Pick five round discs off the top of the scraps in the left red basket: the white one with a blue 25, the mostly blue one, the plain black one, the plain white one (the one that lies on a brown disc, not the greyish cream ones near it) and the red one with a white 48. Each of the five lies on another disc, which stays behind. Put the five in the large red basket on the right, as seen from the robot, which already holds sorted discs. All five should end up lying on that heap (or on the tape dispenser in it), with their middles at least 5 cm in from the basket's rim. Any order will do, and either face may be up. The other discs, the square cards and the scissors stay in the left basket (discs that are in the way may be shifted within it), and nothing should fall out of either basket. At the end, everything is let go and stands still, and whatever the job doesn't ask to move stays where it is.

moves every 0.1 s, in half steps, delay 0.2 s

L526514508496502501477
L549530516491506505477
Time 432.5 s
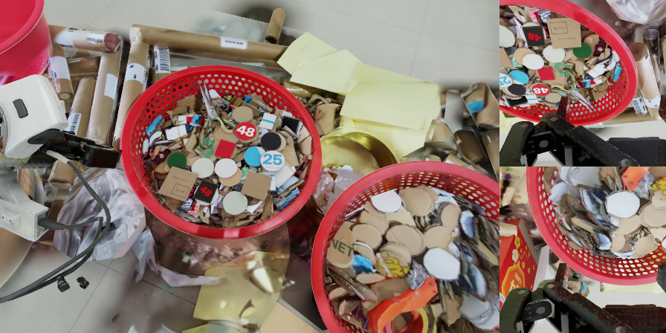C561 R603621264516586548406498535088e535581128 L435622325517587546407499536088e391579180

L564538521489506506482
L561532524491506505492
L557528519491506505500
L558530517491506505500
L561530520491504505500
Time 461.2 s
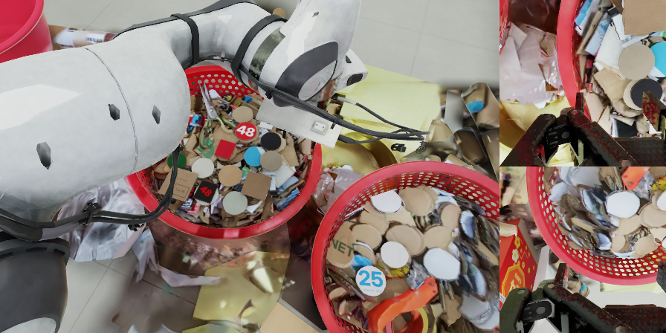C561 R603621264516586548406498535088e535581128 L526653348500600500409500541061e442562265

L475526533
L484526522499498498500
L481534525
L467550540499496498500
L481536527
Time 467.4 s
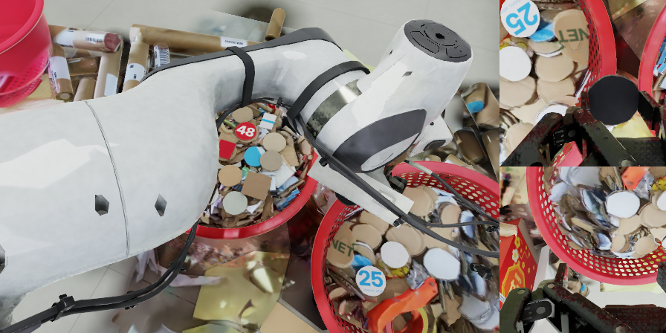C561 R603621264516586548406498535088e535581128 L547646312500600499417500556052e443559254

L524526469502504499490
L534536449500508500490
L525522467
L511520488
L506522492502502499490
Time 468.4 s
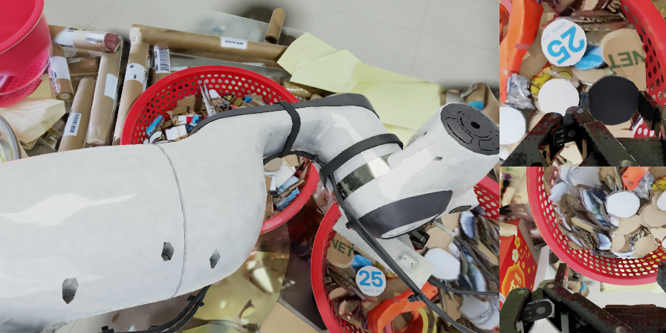C561 R603621264516586548406498535088e535581128 L557659297500600499422500562052e448561254

L504510494
L505508496500502500490
L505510496
L504506499
hold
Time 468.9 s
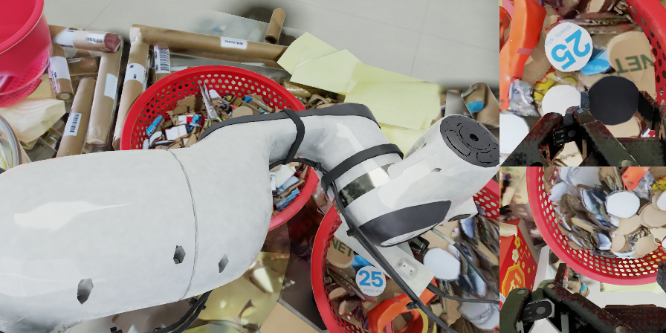C561 R603621264516586548406498535088e535581128 L558662296500600499422500563052e449562254

L501496502
L499494503
L499494503
L499496503
hold
hold
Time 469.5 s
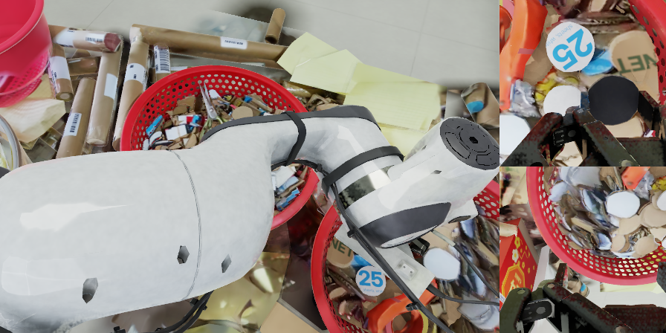C561 R603621264516586548406498535088e535581128 L558663295500600499423500563052e449562254

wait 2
L500506500
L500512500
L500512500
L503512501
L502514499
L502514499
L502514499
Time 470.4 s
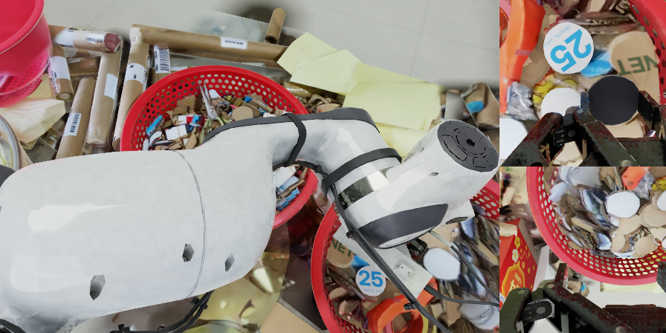C561 R603621264516586548406498535088e535581128 L558665296500600499423500563052e450562255

L501512502
L500512500
L502514499
L502514499
L502512499
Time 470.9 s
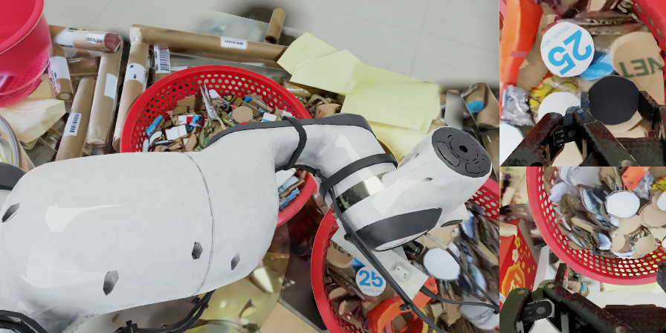C561 R603621264516586548406498535088e535581128 L558668296500600499423500563052e450563255

L501512502
L501512502
L500512500
L500500500
hold
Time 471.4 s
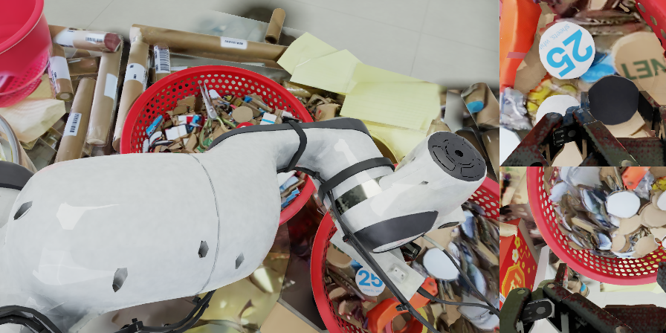C561 R603621264516586548406498535088e535581128 L558670296500600499423500563052e451563256

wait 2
L500478500500500500514
L500458500500500500511
L483422514500514500511
L471406526498528501500
L450412548498530501500
L441428559498530501500
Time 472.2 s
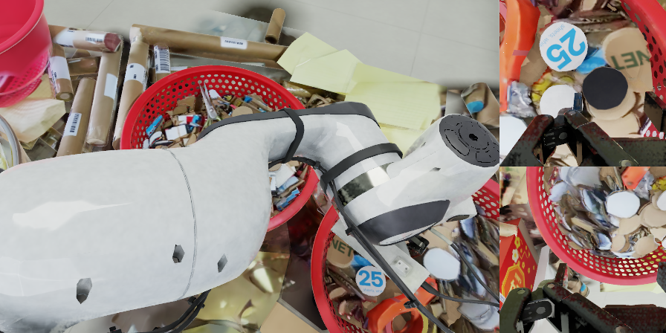C561 R603621264516586548406498535088e535581128 L556659298500600500427500569064e448561254

L445458556498526501500
L451474550498522501500
L455484544498522501500
L473492526497512499500
L468494529497512499500
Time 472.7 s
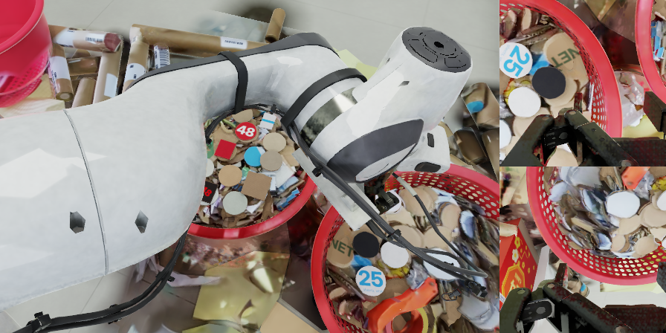C561 R603621264516586548406498535088e535581128 L543645312499600500446499584064e440558252

L461500536500518500500
L448500555500520500500
L467498534500514500500
L473504528499514498500
L465512535500518500500
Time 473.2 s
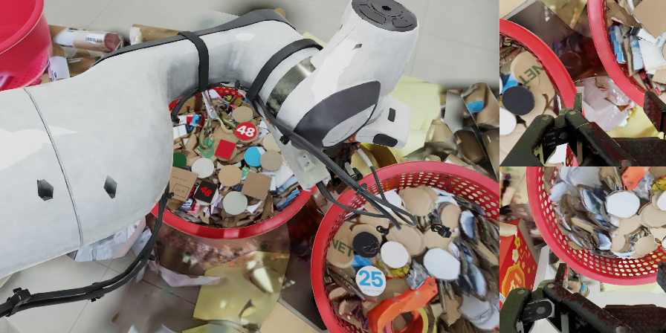C561 R603621264516586548406498535088e535581128 L532644323499600500458500591064e436557252

L446514555499520498500
L469510533499512498500
L476514524499512498500
L468522531500518500500
L450530552500520500500
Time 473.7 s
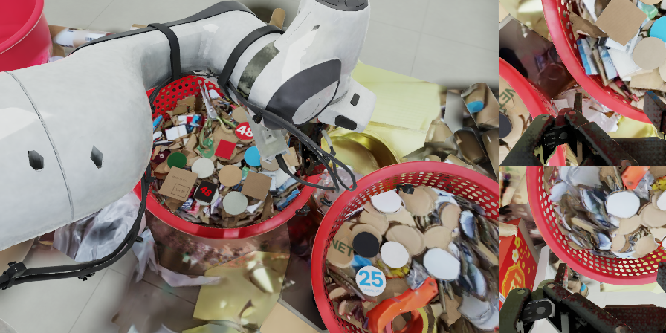C561 R603621264516586548406498535088e535581128 L524646332500600500471500596064e434557254

L469518535500514500500
L479522526500514500500
L474532531500518500500
L457546548499520498500
L474530531499512498500
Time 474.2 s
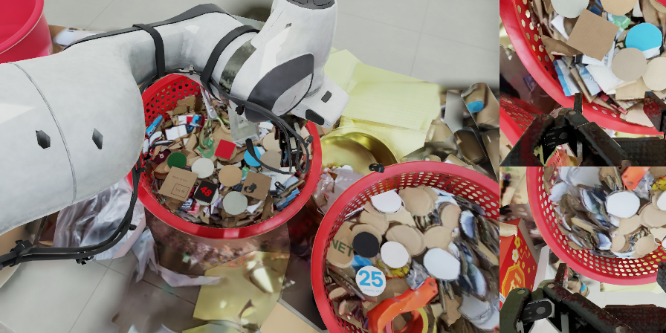C561 R603621264516586548406498535088e535581128 L515652340499600500486500599064e434557256

L485530520499512498500
L482540523500518500500
L467556536500520500500
L479540526500514500500
L491528511500510500500
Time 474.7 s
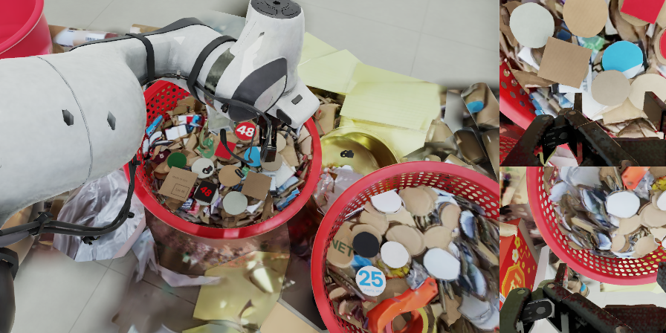C561 R603621264516586548406498535088e535581128 L507662349499600500501500600064e434559260

L496528506500510500500
L491536511500510500500
L493530511502508499500
L496518508502506499500
L496514506500506500500
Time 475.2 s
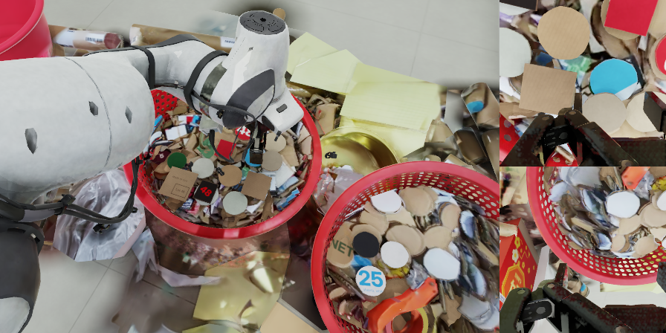C561 R603621264516586548406498535088e535581128 L504671352499600500510500599064e436560264

L496514506
L496514508499504498500
L497514505499506498500
L497516503
L501510502
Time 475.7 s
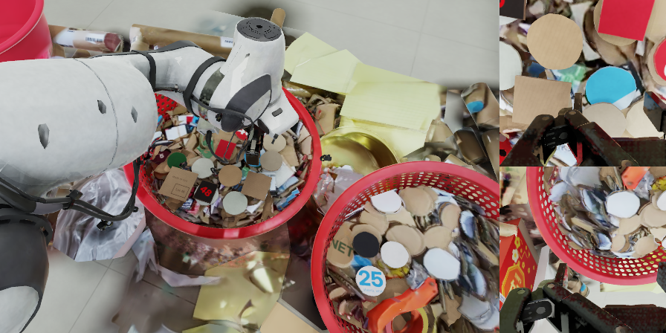C561 R603621264516586548406498535088e535581128 L502675353499600500515500599064e436561266

L503504501
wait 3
L502506499
L503512501
L501516502
L501518502
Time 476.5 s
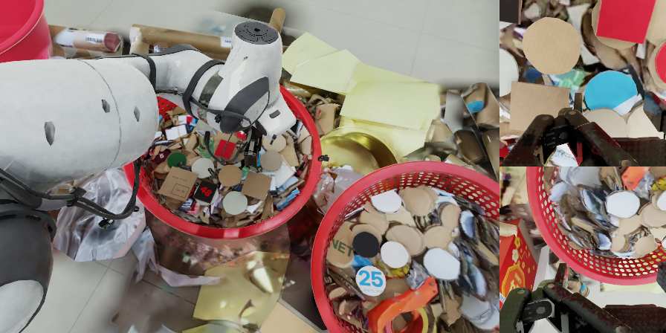C561 R603621264516586548406498535088e535581128 L502677354500600500516500599064e436562266

L500514500
L500512500
L500510500
L500506500
hold
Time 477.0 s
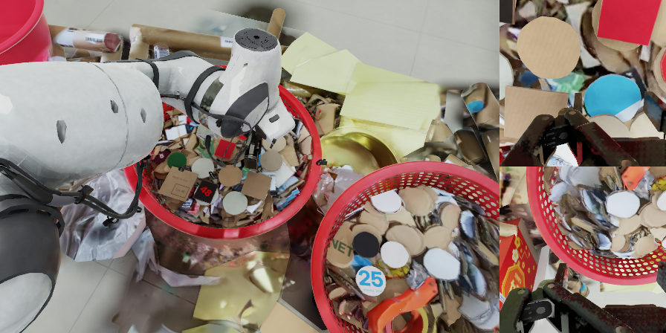C561 R603621264516586548406498535088e535581128 L502680354500600500516500599064e437562268

hold
hold
L500500500500502500483
L500500500500502500483
L500500500500500500487
L500500500500500500491
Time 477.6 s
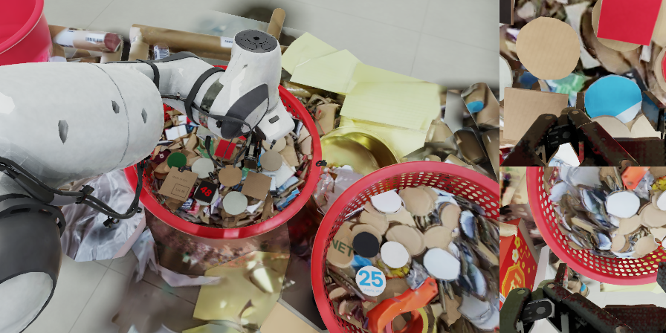C561 R603621264516586548406498535088e535581128 L502680354500600500516500599057e437562268

L500500500500500500491
L500500500500500500491
L500484500
L500468500
L516432491501492502490
L529408480501484502490
L550404467500480500490
